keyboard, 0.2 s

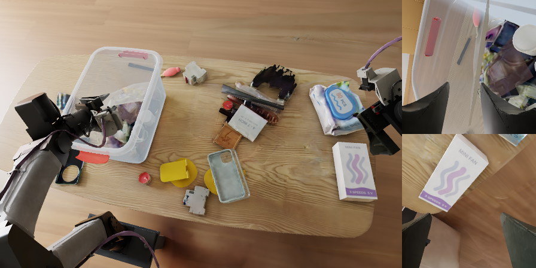R 369 552 218, -11 98 16, 85 1 53, 87. L -322 552 364, 56 38 73, 20 80 -57, 39. Camera 721, -10 91 41, 99 11 0

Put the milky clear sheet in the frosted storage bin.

L> d1 f1 s1 z9
